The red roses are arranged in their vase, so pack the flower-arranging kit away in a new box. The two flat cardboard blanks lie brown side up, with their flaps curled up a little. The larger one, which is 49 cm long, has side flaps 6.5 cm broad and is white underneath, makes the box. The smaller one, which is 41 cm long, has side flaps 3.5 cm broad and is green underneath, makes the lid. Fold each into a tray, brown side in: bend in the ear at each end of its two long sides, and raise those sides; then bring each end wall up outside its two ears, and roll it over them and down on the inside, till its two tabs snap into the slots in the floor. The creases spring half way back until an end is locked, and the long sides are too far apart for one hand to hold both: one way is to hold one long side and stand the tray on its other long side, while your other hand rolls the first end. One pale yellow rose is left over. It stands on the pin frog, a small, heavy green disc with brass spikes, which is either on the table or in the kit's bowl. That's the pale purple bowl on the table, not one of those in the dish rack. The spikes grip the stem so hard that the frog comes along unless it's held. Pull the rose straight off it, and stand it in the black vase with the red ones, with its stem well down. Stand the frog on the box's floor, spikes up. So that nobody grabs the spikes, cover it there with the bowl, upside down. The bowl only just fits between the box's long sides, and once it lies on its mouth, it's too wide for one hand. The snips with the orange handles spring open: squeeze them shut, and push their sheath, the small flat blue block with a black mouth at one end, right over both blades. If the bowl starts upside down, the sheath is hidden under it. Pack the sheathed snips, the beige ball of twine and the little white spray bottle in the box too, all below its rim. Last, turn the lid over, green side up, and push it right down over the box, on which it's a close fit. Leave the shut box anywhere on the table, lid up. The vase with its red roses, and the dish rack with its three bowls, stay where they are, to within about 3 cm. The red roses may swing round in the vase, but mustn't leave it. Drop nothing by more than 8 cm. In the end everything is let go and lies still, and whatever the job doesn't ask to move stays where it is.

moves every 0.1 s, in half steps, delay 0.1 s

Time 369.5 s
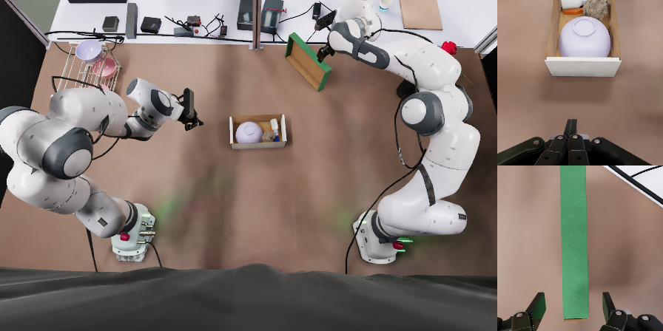C571 R586757470492599511581500558066e632673351 L443775396553585503504500400000e382640314

hold
R498502503
R498502503
R498532503
R498562503
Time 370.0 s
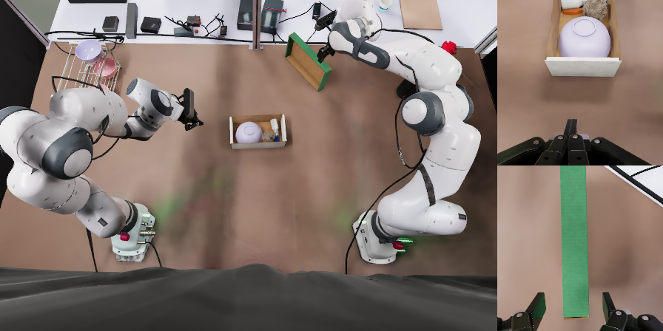C571 R586757470492599511581500558066e632672351 L443775396553585503504500400000e382640314

R498574503
R501572507
R503562511
R504552514
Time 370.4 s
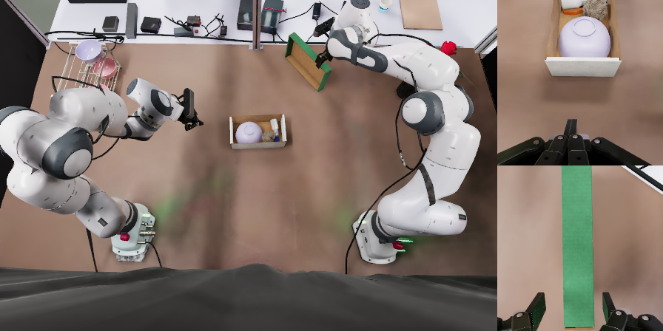C571 R585765468491599510581502559066e633673352 L443775396553585503504500400000e382640314

R504546514
R504544514
R504546514
R505536516
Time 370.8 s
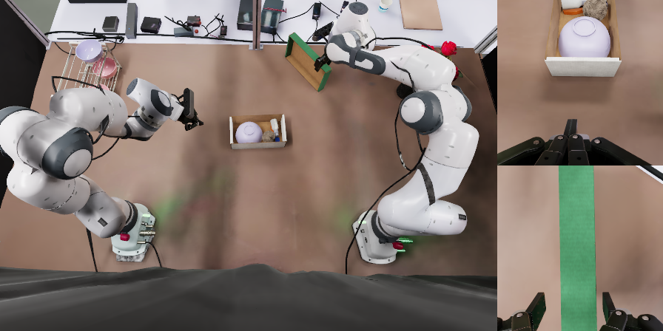C571 R585771468490599510581503558066e634675353 L443775396553585503504500400000e382640314

R505528516503500495500
R506518517503500495460
R506514517504500493460
R506512517504500493460
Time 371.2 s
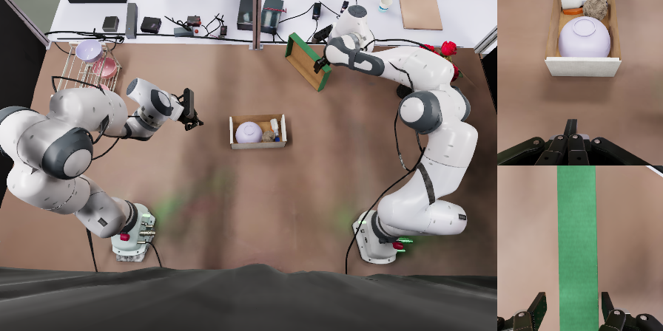C571 R585773468489599509581503558056e634676354 L443775396553585503504500400000e382640314

R506512517504500493460
R505510516503502495460
R501508514502502497460
R499508513502502497460
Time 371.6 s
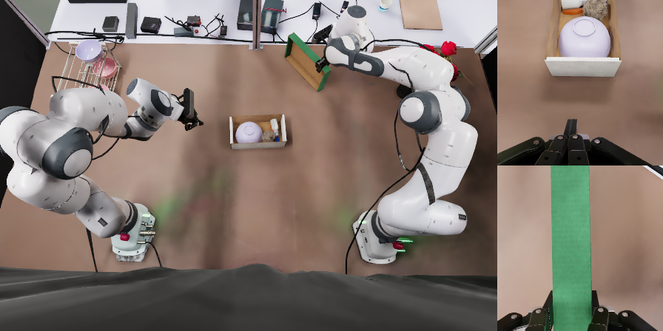C571 R586774469491599510581501559040e634676354 L443775396553585503504500400000e382640314

R500508512
R499508506
R498508503
R500508500
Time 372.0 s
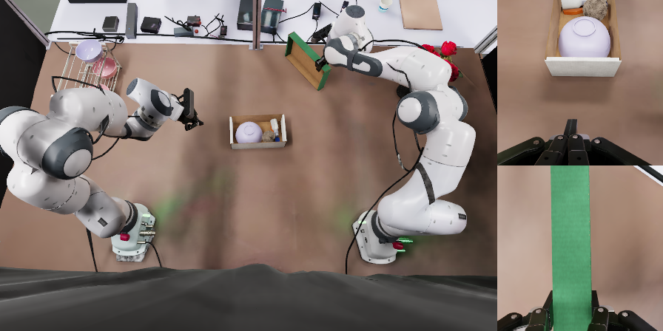C571 R586774470492599512581500558040e633677354 L443775396553585503504500400000e382640314

R498468487510492494490
R495428476521484487490
R488398459531478481490
R486372435535474478490
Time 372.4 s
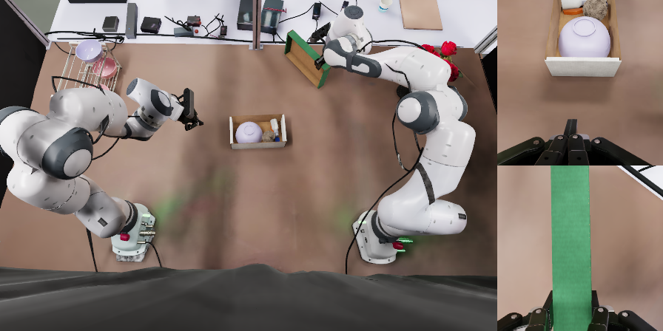C571 R585772473494598518579494561039e632675353 L443775396553585503504500400000e382640314

R478372405537474475490
R474386382537474475490
R469420371534476476490
R470448369532478476490
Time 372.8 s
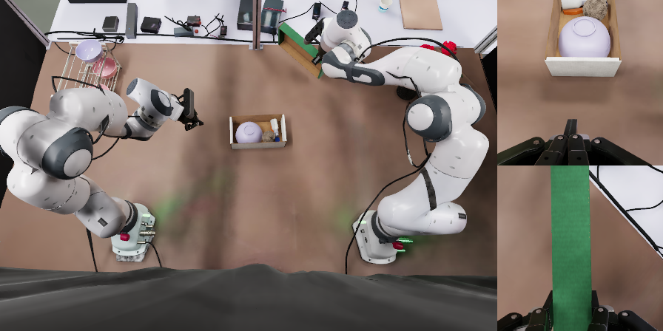C571 R577756467500593537568473568039e630662343 L443775396553585503504500400000e382640314

R480466381525484480490
R482472389524484481490
R482470393526484482490
R482468401526486482490
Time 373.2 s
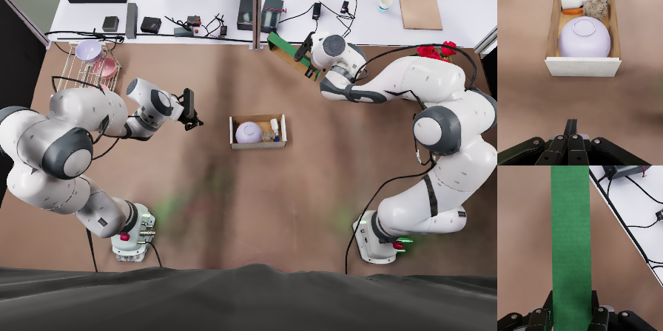C571 R568752454504586550557457570039e626652331 L443775396553585503504500400000e382640314

R480468397526486482490
R478468396528486483490
R481468402527486485490
R482472401527486485490
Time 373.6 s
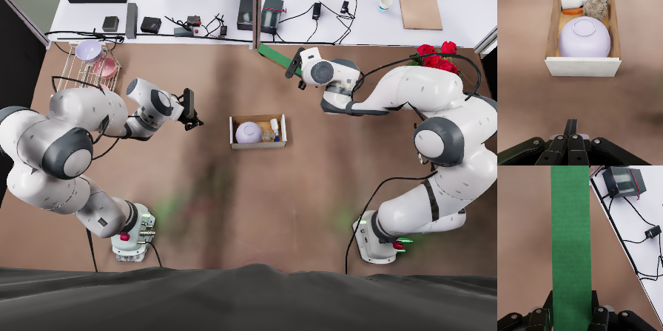C571 R560751443505578562547443568039e623647323 L443775396553585503504500400000e382640314

R482476401528484483490
R487478405525486484490
R488482404526488482490
R489482405529488482490
